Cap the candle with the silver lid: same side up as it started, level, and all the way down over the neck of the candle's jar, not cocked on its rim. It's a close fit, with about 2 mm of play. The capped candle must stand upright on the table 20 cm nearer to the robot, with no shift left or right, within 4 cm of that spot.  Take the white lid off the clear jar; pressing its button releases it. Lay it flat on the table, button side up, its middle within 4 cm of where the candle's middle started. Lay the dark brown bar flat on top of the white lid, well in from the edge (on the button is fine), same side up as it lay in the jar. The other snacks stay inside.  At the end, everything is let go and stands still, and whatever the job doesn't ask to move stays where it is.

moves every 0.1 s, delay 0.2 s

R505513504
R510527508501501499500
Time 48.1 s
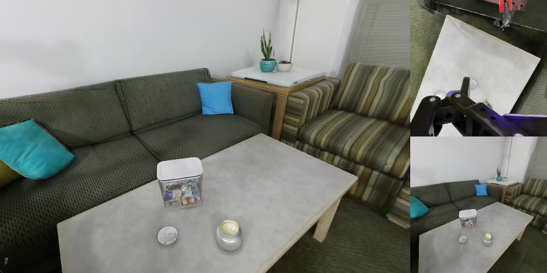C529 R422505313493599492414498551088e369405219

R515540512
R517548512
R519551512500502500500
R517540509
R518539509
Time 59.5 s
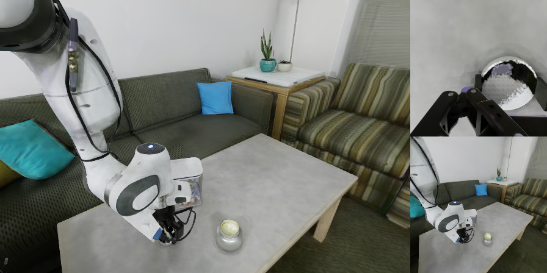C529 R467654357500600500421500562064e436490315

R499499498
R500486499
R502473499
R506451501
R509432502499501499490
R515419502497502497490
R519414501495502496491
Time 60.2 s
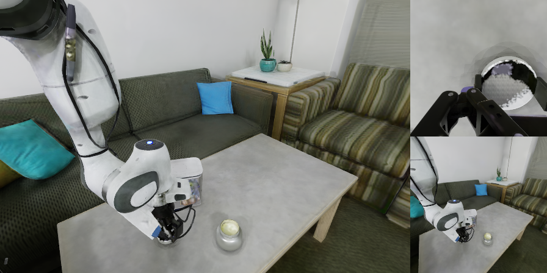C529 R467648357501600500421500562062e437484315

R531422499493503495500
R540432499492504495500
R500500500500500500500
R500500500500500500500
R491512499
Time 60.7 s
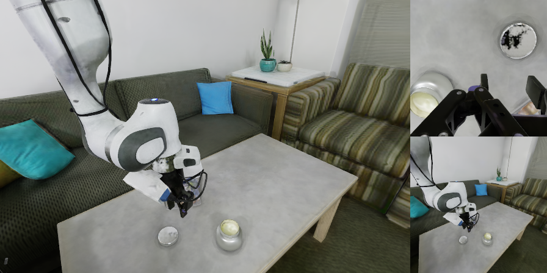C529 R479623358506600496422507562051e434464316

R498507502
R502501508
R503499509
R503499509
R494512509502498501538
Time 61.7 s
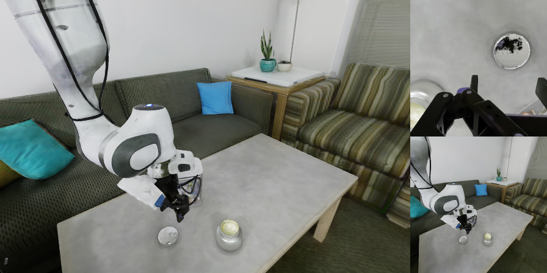C529 R472629357504600497420505560075e434466316

R497542507503495503500
R500537509503496502500
R502528509503497502500
R503525509503498501500
R503523509503498501500
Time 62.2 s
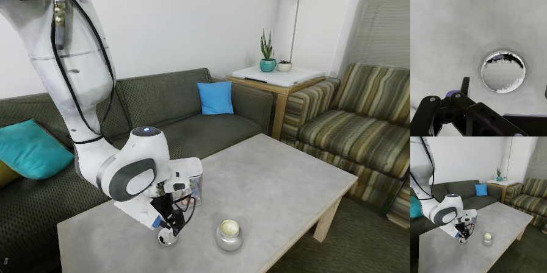C529 R467642356501600499417501556088e436478316

R503521508
R503520507
R503518507
R503517507
R503517507
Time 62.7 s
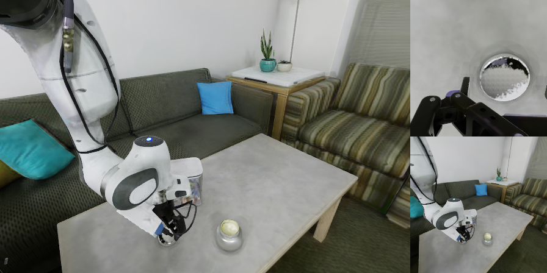C529 R467648356500600500417500555088e437484315

R502517506
R502514506
R502511505
R502508505
R502506505
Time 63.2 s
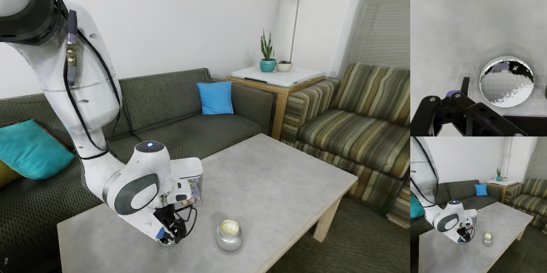C529 R467652357500600500417500555088e437488315

R502506505
R502506505
R502505503
R501504502
R500503501
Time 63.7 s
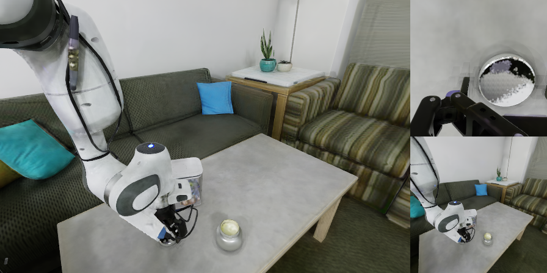C529 R467653358500600501416499554088e437489314

hold
hold
hold
R499498499
R499499498
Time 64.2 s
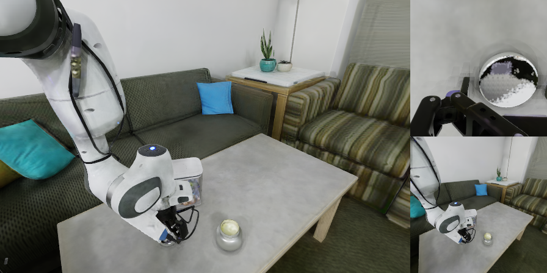C529 R468654358500600502416499554088e438491314

R500499498
R500499498
R500499498
R500498499
R500498499
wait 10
R498499495498500499500
R497499493496500500500
R497498494497500500500
R498498497
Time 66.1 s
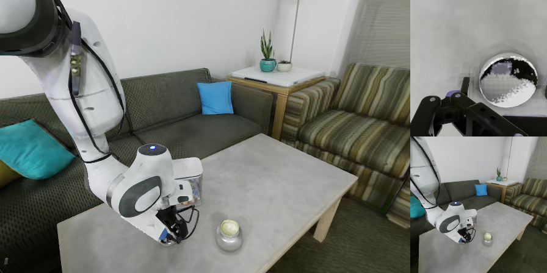C529 R467654358500600501416499554088e438490314

R499498499
R500499498500501500462
R500500499500500500462
R499500499500500500465
R499500500500500500475
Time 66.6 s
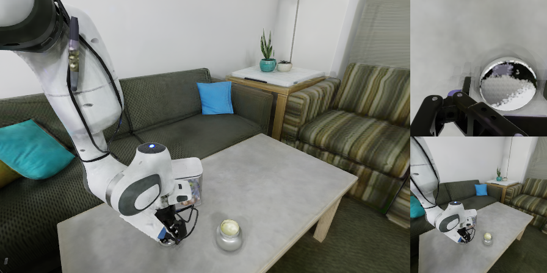C529 R467654357500600499416501554081e437490315

R499500500500500500484
R500500501500500500487
R500500501500500500487
R500500500500500500487
hold
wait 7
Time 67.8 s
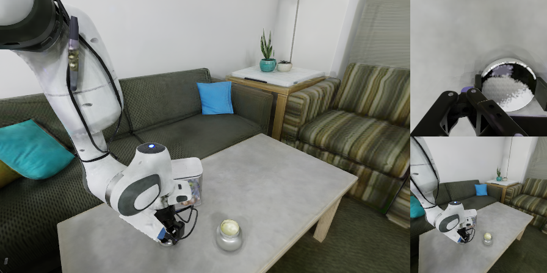C529 R467654356500600499416501555064e437489315

R502485500
R504469501
R507446501499501499490
R509427501498502498490
R517418499496504496490
R524415497494506495490
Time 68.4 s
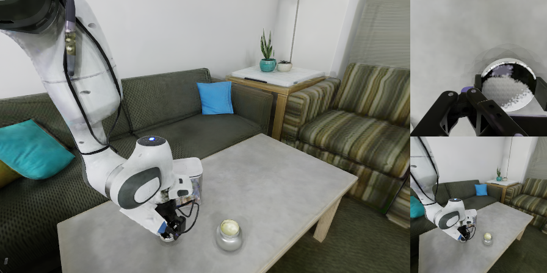C529 R469646357501600499416501555064e437483315

R532435497494506495490
R537457497495506495490
R541478498496506495490
R533494498497505496490
R535508503497504496490
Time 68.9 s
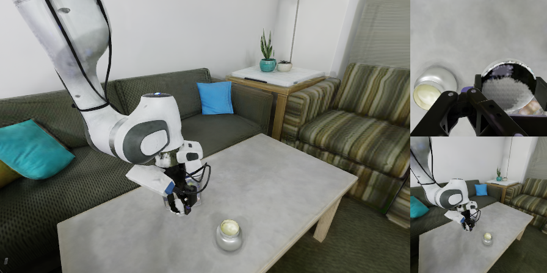C529 R481621358507599493420510559064e433462317

R537515508497504495490
R539520511497504495490
R533521512498503495490
R528525512498503495490
R523526511498503495490
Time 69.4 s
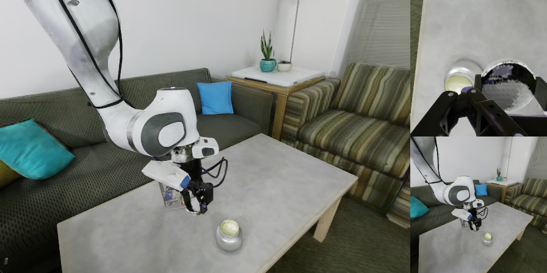C529 R493619356511599487424517563064e434464317

R520525511498503496490
R518524510498502496490
R516522510498501496490
R514518509499501497490
R511518508
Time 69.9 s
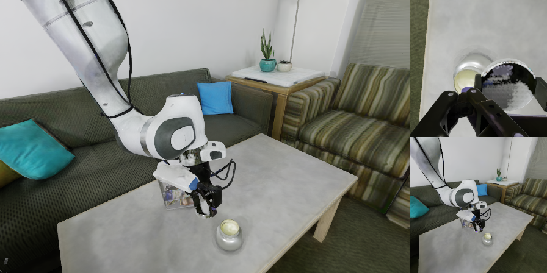C529 R499624357514598484428522565064e434471318

R510518507
R510519506500501498490
R510519506
R508517506
R506515506
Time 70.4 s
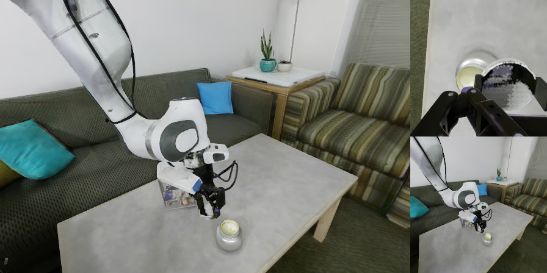C529 R502626358516597482429524566064e433476318

R505513506
R504511505
R504509505
R504506505
R504503504
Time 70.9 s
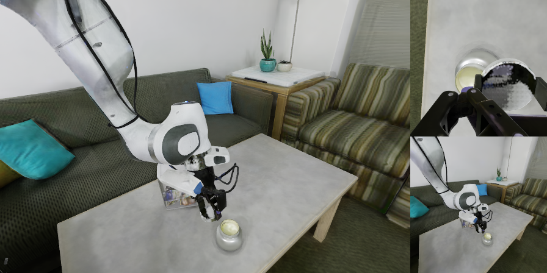C529 R503629358517597482429524566064e434479318

R503500502
R502499501
R500498499
R499498499
R498499499
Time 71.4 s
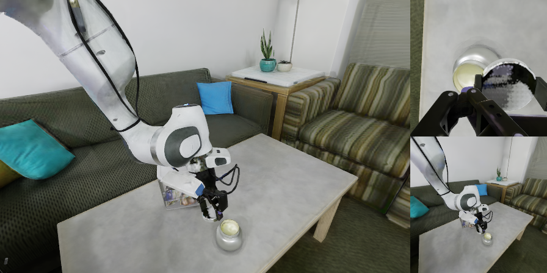C529 R504631359517597483429525566064e434482318

R498499499
R498499499
R498499499
R498499499
R498499499
R498499499
R498499499
R498499499
R498499499
R499498499
R499498499
R500498499
R500498500
hold
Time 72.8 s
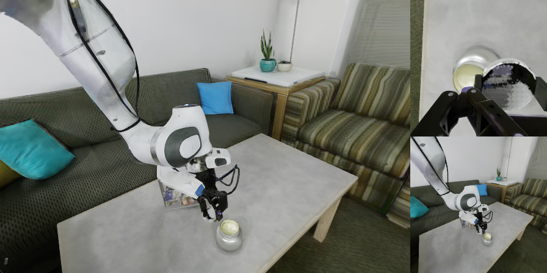C529 R504631359517597483429524567064e434482318

hold
hold
hold
hold
hold
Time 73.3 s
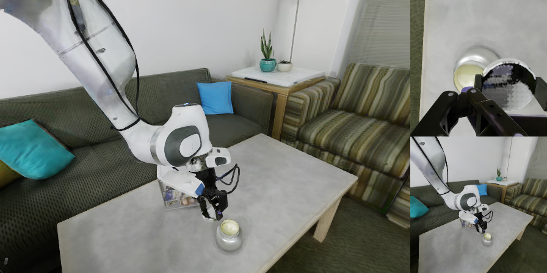C529 R504630359517597483429524566064e434482317

R511506499
R521511499
R528518498
R533524499
R526524502
R519526503
R512526505
R509521504
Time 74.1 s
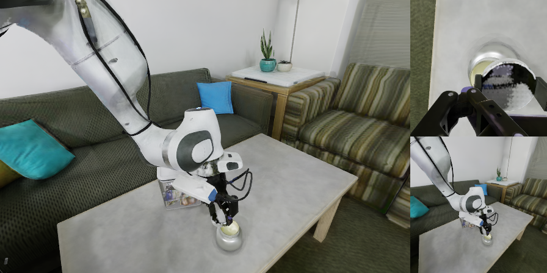C529 R511633356516597482430524567064e438486314

R509517503
R510512502
R511509500
R511508499
R510508499
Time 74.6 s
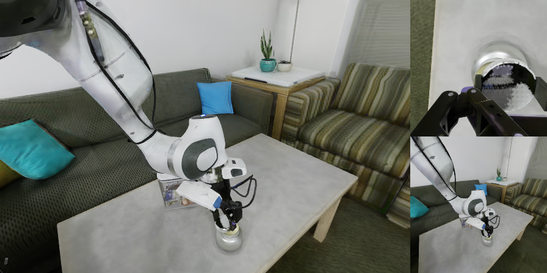C529 R514637355516597482430524567064e440491312

R509509499
R508509499
R506510500503499503490
R504512502506499506490
R504513503509499509490
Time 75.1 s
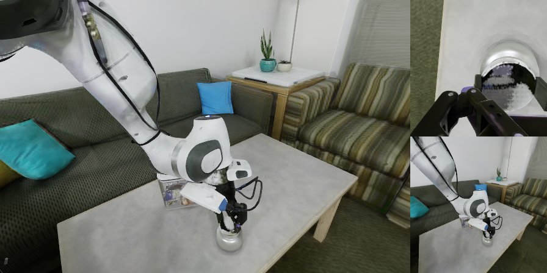C529 R517637353516597483430524567064e442492310

R505512503511499511490
R505511503511500511490e525514471
R504510503511500511490
R502509503508500508490
R502509502505500505490
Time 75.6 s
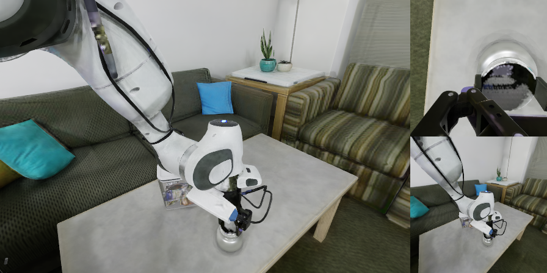C529 R517638353505600493427508568064e448492304

R501510502
R500510503
R500511502
R500511501
R501511500
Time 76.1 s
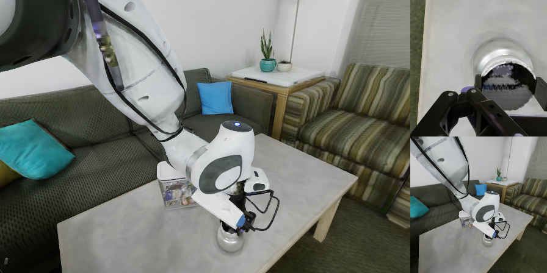C529 R518638353499600499427500568064e453492299

R501511500
R500510499
R500510499
R500510499
R500510499
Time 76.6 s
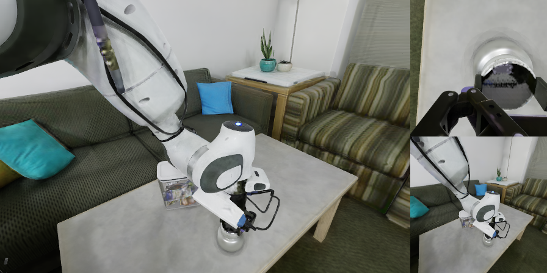C529 R518638353499600499427500568064e452493299

R500506499
R500503498
R499503498
R499503497
R499503496
R499503496
R499503496
R499503496
R499505496
R499506496
R499508496
R499510496
R499510496
R499510496
R499510496
R499509496
R499509496
R499509496
R499509496
R499509496
R499504496
R498499496
R498499495
R498499495
R500497497
R502495498
R502494498
R502494498
R502496498
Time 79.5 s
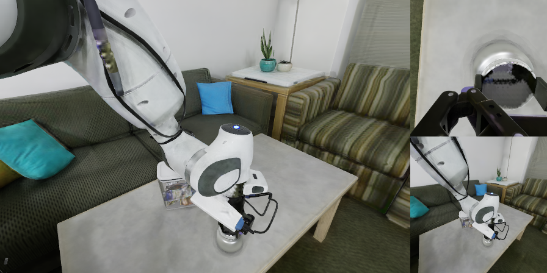C529 R517640353499600499427500568064e452493299

R502497499
R502499499
R501502500
R501502500
R501502500
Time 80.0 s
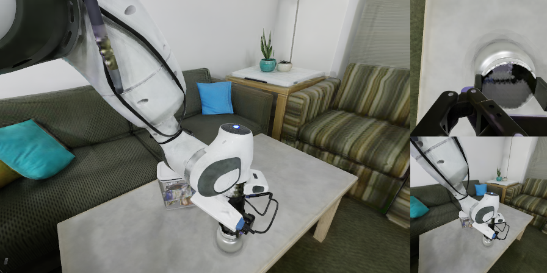C529 R517639352499600499427500568064e453493299

R501502500
R501502500
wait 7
R501501502
R501500502
hold
hold
hold
hold
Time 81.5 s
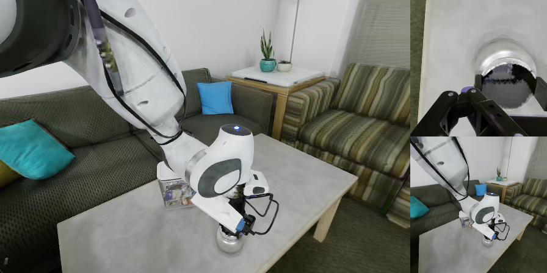C529 R517640352499600499427500569064e452493299

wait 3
R500502500
R500504500501500499490
R500506500
R500507500502500498490
R501505501502500497490
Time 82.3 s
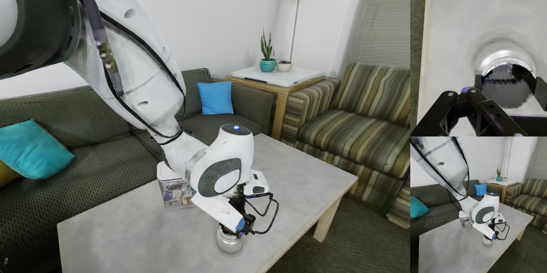C529 R517640352499600499427500568064e452494299

R501505501502500498490
R500505500
R500504500
R500504500
R500504500
R499504499
R498504499
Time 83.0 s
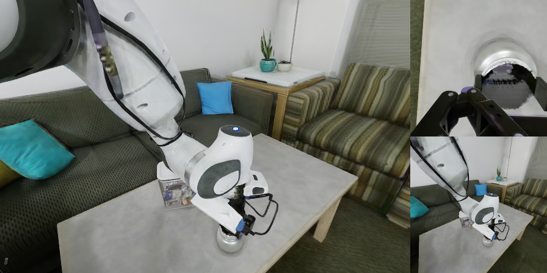C529 R518640353500600500427500568064e452494299

R497504498
R497504497
R497504497
R497504497500500500525
R497503497500500500525
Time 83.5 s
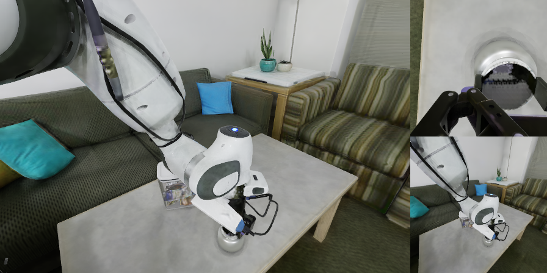C529 R518641353501600501427501568064e452495299

R497503497500500500524
R498501499500500500515
R500497500500500500506
R501495501
R501495501
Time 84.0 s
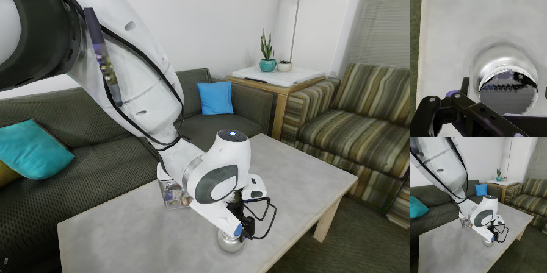C529 R517643352501600501427500568088e452496299

R501495501
R500495500
R500496500
R499498499
R498499498
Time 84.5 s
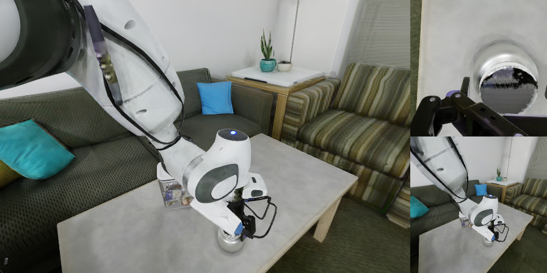C529 R518642353502600501427501568088e452495299

R498505498
R498508498
R499511499
R500513500
R501514501
R503515503
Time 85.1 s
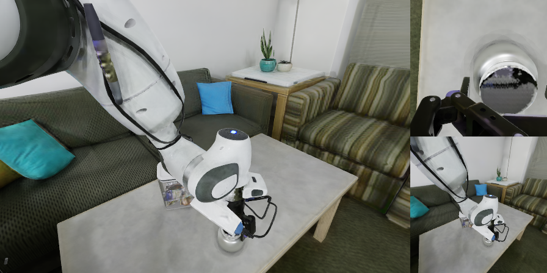C529 R517642352501600501427501568088e452495299

R504516504
R505516504
R505514504
R505511504
R504509504
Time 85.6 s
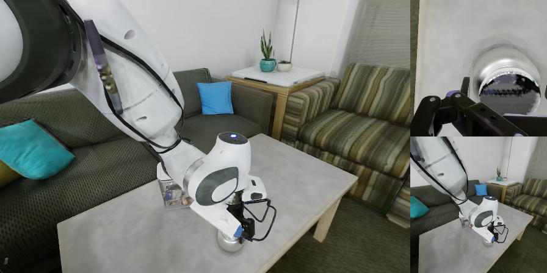C529 R517645352501600500427500568088e451498299

R504507504
R503507503
R503507503
R503506503
R505503504
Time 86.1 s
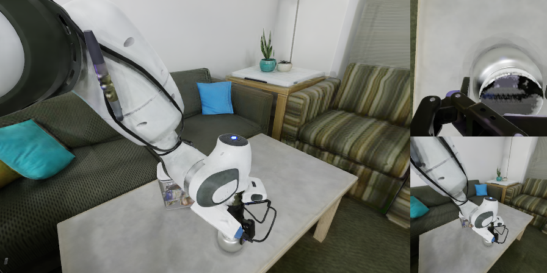C529 R517646352501600500427500568088e451500298

R505500505
R504498504
R502497503
R500498501
hold
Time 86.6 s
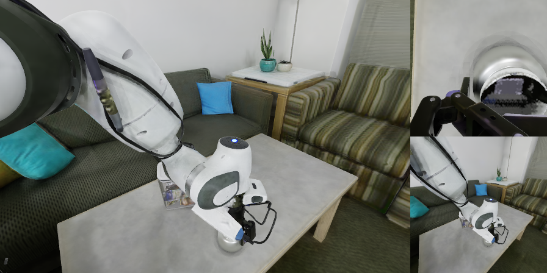C529 R518648353501600501427501568088e450504298

R498500499
R498500499
R499500499
R499499499
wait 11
R500499500500500500482
R500499500500500500482
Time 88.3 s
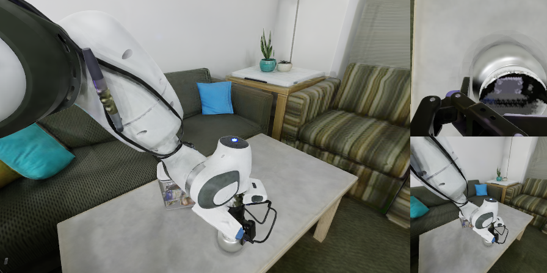C529 R518647353501600501427501568088e450504298

R500499500500500500485
R500499500500500500490
R500499500500500500490
R500499500500500500490
hold
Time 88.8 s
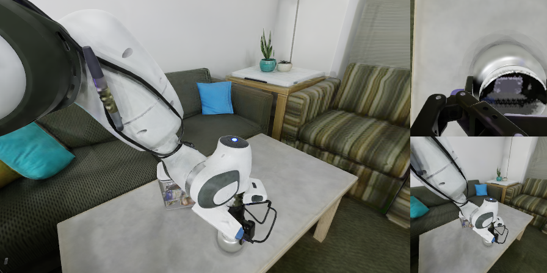C529 R518647353501600500427500568081e450503298

hold
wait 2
R498486498
R496473495
R486469485500504499490
R477468475500509500490
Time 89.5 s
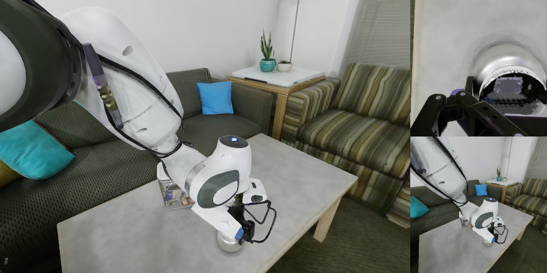C529 R518646353501600500427500568081e451501298

R468471465499513500490
R473479469499511501490
R471484465499513501490
R471487465499515500490
R469490462500517499490
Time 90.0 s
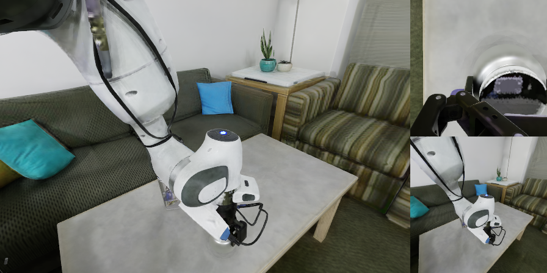C529 R510639346501600501432500574081e453485300

R476492469500514499490
R475492469499515499490
R475491469499517499490
R473490467500519498490
R471493465500521498490
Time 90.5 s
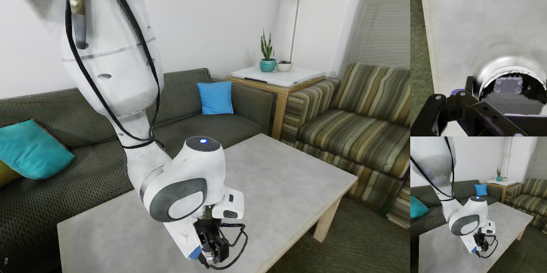C529 R499638335500600500445500583081e453476300

R470495464499522498490
R476496471499519499490
R481503478500519499490
R487509486501518498490
R491513491501518498490
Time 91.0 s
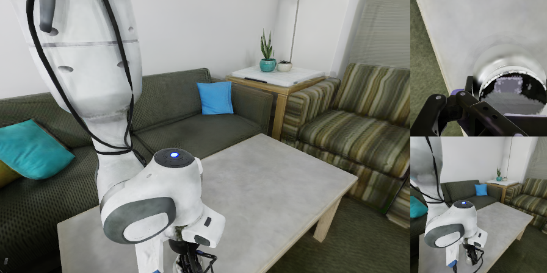C529 R487637322500600499464501593081e453471300

R497512496501514498490
R501516499501511498490
R505518502501509498490
R506519503502507498490
R507520505502507498490
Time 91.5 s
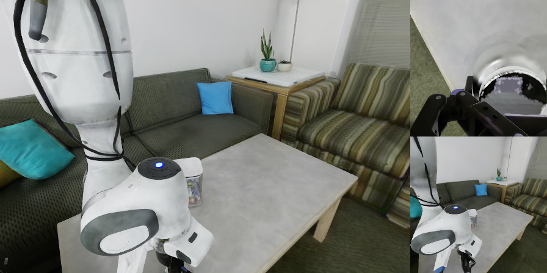C529 R481639317500600498478502598081e453471301

R509520506502506498490
R510520507502506498490
R511520508502505497490
R512520508502504497490
R511518508502504498490
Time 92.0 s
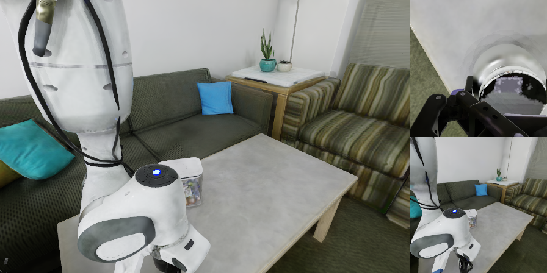C529 R480642315499600498482502598081e453474301

R511516508502504498490
R511513508502504498490
R511512508502504498490
R511511508502504498490
R511511508502504498490
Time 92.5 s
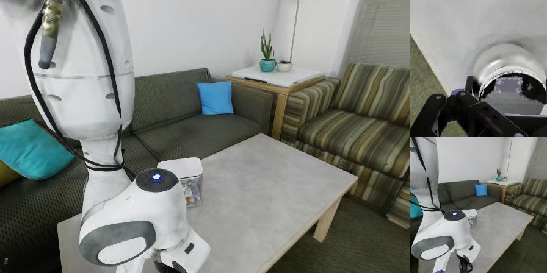C529 R480644315500600498482502598081e453476301

R510510507502503498490
R508507506
R505504504
R503501502
hold
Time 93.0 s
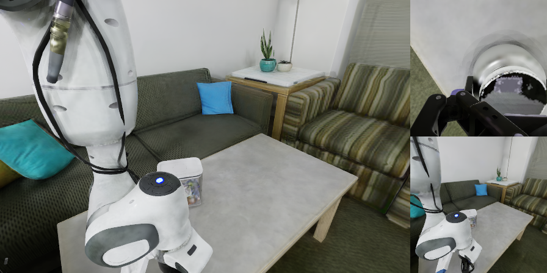C529 R482647317501600499485501599081e453479301

hold
R498500499
R498500499
R498500499
R498500499
R498500499
R498500499
R498500499
R498500499
R498500499
R498500499
R498500499
R498500499
R498500499
R498500499499499500514
R498500499499499500508
